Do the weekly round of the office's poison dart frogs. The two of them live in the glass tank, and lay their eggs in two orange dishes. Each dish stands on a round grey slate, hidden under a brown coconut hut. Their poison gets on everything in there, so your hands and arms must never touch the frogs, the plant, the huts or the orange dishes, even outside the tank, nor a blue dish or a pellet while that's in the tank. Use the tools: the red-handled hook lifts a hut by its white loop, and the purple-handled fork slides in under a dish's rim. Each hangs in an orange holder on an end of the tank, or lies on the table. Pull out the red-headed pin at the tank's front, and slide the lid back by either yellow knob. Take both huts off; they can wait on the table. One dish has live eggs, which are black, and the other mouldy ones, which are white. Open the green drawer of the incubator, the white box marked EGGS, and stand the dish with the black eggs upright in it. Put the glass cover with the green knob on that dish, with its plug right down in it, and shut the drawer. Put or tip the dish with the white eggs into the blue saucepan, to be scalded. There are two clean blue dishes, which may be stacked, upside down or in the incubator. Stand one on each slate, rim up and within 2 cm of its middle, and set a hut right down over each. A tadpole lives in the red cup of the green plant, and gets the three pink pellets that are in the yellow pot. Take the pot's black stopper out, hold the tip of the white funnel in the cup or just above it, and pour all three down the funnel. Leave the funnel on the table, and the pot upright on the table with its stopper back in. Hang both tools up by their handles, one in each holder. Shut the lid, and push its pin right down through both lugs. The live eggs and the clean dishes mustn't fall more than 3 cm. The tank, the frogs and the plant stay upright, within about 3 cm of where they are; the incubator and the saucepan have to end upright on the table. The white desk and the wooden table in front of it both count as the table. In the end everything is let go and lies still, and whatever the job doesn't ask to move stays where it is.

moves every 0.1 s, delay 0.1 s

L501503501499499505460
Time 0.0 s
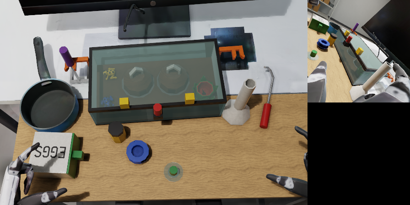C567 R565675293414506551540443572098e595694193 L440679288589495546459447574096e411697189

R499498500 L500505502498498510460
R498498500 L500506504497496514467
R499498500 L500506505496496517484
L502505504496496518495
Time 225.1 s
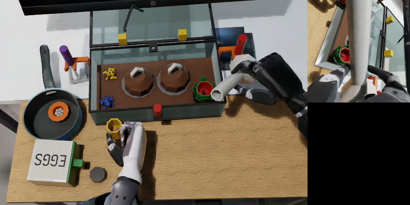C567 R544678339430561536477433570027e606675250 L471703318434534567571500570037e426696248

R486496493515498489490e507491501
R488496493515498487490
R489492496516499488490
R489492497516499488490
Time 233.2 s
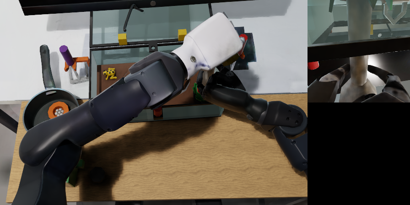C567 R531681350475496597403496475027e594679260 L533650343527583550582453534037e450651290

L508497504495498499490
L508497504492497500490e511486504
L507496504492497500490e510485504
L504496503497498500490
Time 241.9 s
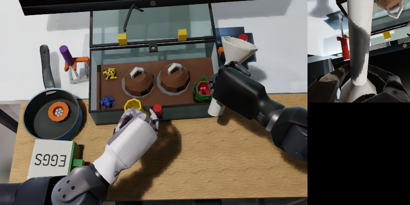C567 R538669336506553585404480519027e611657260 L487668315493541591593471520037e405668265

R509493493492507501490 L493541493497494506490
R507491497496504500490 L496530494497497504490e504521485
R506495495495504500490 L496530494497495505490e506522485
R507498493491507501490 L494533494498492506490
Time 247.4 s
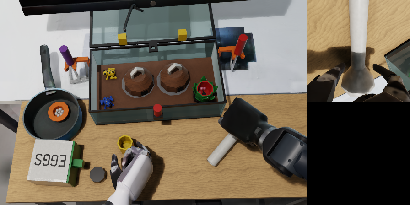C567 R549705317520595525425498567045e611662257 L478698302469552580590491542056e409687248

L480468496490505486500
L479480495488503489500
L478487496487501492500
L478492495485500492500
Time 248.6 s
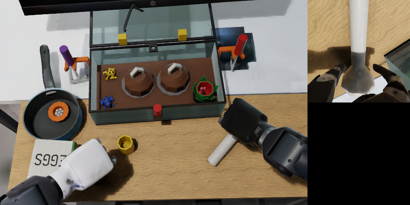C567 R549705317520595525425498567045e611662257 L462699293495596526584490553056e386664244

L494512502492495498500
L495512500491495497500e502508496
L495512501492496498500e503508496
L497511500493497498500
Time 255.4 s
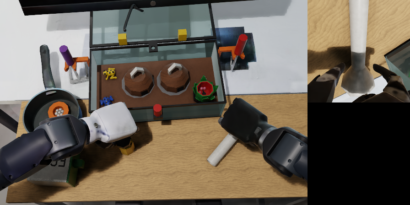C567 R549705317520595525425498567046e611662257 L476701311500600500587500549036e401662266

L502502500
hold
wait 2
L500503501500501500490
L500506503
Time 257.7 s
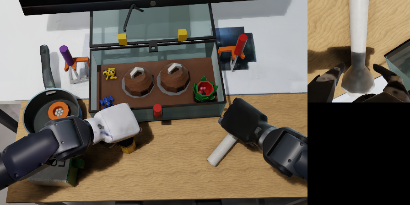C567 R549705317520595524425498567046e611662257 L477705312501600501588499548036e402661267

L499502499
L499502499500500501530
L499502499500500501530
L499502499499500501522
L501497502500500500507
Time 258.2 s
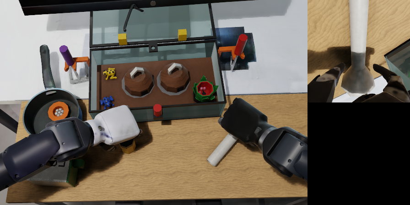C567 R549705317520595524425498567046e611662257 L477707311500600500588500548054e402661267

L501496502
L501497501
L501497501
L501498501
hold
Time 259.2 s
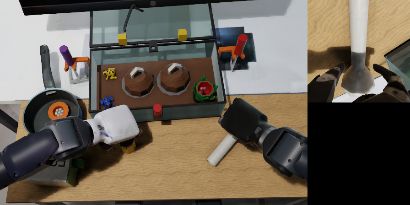C567 R549705317520595524425498567046e611662257 L477704311500600499588501548056e401660267

L498473513506496497482
L499471517507494494482
L498468519508494492492
L499466521509494491500
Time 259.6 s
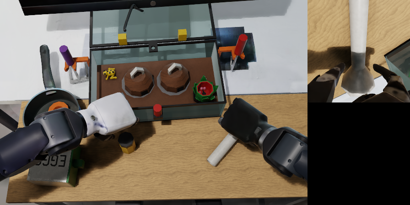C567 R549705317520595524425498567046e611662257 L476691317506600507585491552044e400655268

L498467521509493492500
L498467522509493492500
L499479514505496495500
L499481517504494493500
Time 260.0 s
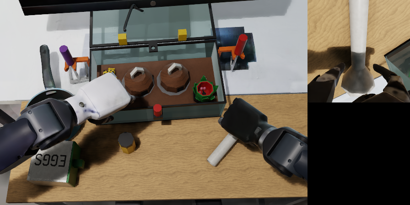C567 R549705317520595524425498567046e611662256 L476679323515597518579477557044e399653268

L499478524505491491500
Re498505498 L499480523505492491500
Re498505498 L500490524501490490500
L501497529498487487500
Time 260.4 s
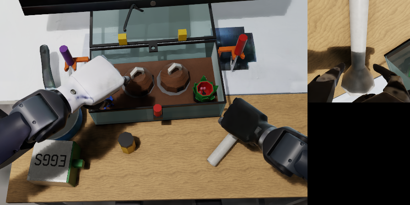C567 R548705317520595524425498566046e611663256 L475673331523594524570467563044e399654268

R501502499 L501500532497485486500
L501503532496486486500
L502503531496486486500
L501503531495486486500e525523506
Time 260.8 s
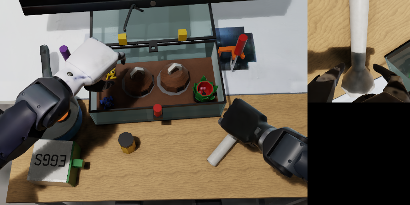C567 R548706316520595524425498566046e611663256 L475672344534590527550458576043e405658271

R494487501498500501493 L502501529495487486500e528523506
R487474502497500503493 L503502529495487486500
R482463506498500504500 L503503525495488488500
R482460508498500504500 L502503521495489490500
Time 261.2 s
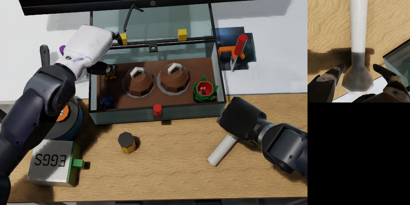C567 R545700316518597519426501567045e610661260 L474672356546584528524457587043e415665274

R482460508498499504500 L502502519496490491500
R480460509497500505500 L502503518495491492500e526511506
R478461509496500506500 L502505516493491493500e528511506
R478463510496500506500 L504508514492492492500
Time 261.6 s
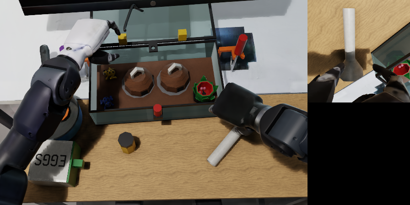C567 R539688317512598513425501567045e606656267 L474673363551581530510461591043e421667276

R472473511494501507500 L504509513491491493500
R465482512492501508500 L502509514491491494500
R464488510492500509500 L503506513492492495500e527502508
R462492509492499509500e476494519 L503507513491492495500e530502508
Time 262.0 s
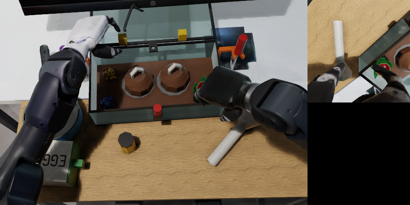C567 R529679320503600502426500568045e599652275 L473677368554580526495472596043e429668278

R461496509491499509500e474495518 L506508512491492493500
R465497510492500508500 L505508511492492494500
R465501509492500509500 L502507512492492495500
R467504507491500508500 L502506511492493495500e525493508
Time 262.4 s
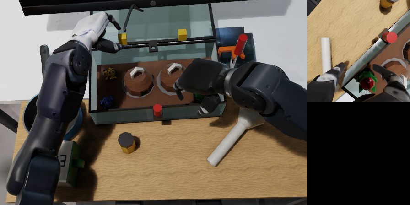C567 R515679324490599488427500568045e588652281 L474680373557579523481485597043e439667282

R471505505492499507500 L503505510493494496500e525493507
R475503505495499506500 L507504507495496496500
R484501503497500504500 L506502504497497497500
R487502502497500503500 L502501504498497498500
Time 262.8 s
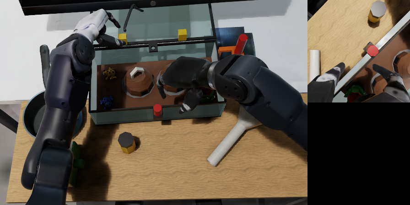C567 R506682326483597480426501567045e581655284 L474682376560577521475494597043e446665284

R488502503497500503500 L500502504497497499500
R489502502497500503500 L500502504498497499500e516497502
R490501502498500503500 L500501504498498499500e517498502
R491501502498500503500 L506502502498499497500
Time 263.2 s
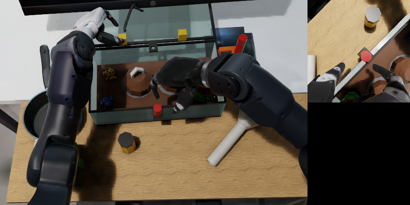C567 R503683326481595477426502568045e578656284 L473682378559578521471496596043e448663285

R491501502498500503500 L505502502498498498500
R491502502498500503500 L502501503
R492501501 L500501502499498500500
R495500501 Le509498501
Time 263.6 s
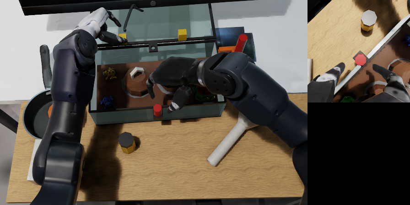C567 R501684327478594474426502568045e576657285 L474683378561577520470500595043e451662285

R498499501 Le509499500
L504501500
L503502500
R499498500
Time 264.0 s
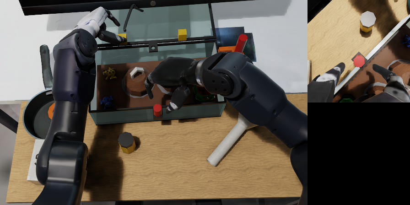C567 R500684327478594474426501567045e575657285 L474683379561577521468500595043e453662285

hold
hold
hold
hold
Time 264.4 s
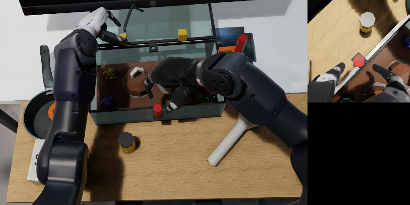C567 R500684327477594474426501567045e575657285 L474683379561577520468500595043e453662285

hold
R499509499
R499517498
R499522496499499499500 L501508499499501500494
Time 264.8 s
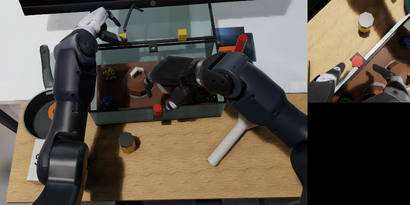C567 R499684328476594475426500568045e575657285 L474683379561577520468500595043e454662285

R498523495499498499500 L501516498499501499494
R498515497 L501520499e509507496
R499507498 L501522498e511507496
R500503499500500499460 L505515498
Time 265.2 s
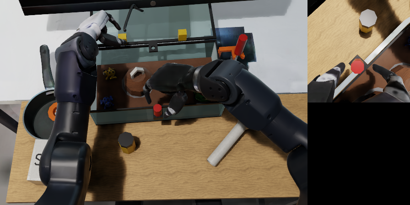C567 R499690326477594474425500566045e575660283 L474688379560577520469499595038e455663285

R500502499500500500460 L503507498
R500502499500500500485
R501502500500500499485
R501502500500500499485
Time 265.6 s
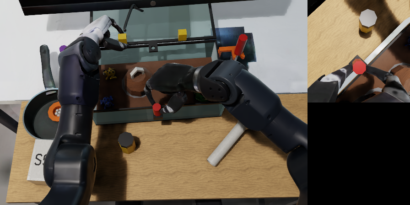C567 R499690326477594474425500567019e575660283 L475691378562576519469501595038e456664284

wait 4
R500492500
R501484500
R501480500
R501482500
R502484500
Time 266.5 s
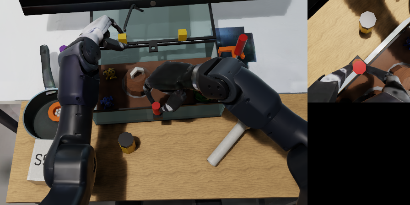C567 R498686326478594474425501566019e574658284 L475691378562576519469501595038e457664284

R501486500
R501486500 Le508499500
R501487501 Le509499500
R501487501 L506498500
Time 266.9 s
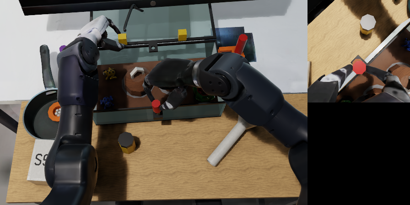C567 R498683326479594473425502566019e574656285 L473691378560577520468500595038e457664284

R501488501 L505499500
R501488501
R501491501
R501494501
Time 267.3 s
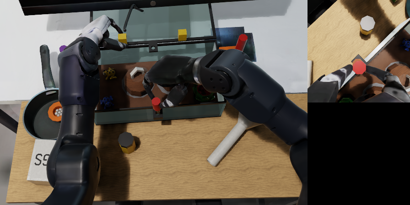C567 R499681326479594474425502566019e575655286 L475691378562576520469500595038e458664284

R501496500
R500496500
R500496500
R501496500
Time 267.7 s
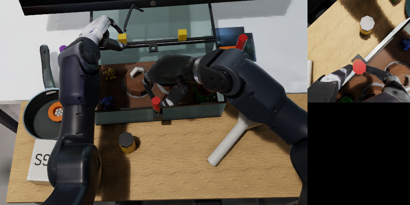C567 R499680326478594474425501566019e575655286 L475691378562576520469500595038e458664284

R501496500
R501498500
hold
hold
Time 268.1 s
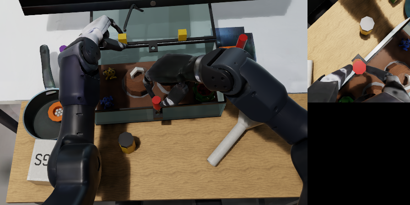C567 R499679326478594474425501566019e575654286 L475691378561576520469500595038e458664284

hold
L500499494500502501484
L501499488500504501484
L501499479501507500495
L501502470501510500500
L500503465501512500500
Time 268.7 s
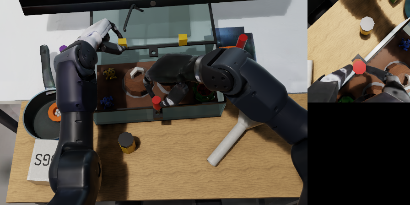C567 R499679326478594474425501566019e575654286 L475689372562577515477501597021e458669281

L499504463501512500500
L498504466500511501500e495523483
L498504465500511501500e494521484
L500503463500512500500
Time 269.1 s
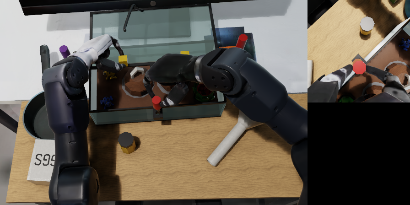C567 R499679326478594474425501566019e575654286 L476689359563578504494500600021e455679275

L500504465500512499500
L499504465500511500500
L500503463500512500500e476517483
L500504466499511500500e471515484
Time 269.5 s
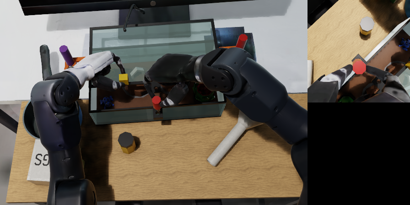C567 R499679326478594474425501566019e575654286 L477689345564576494511499599021e452685270

L496506470499509502500
L495506471499508502500
L495506475499507502500e467506487
L495506479499506502500e471503490
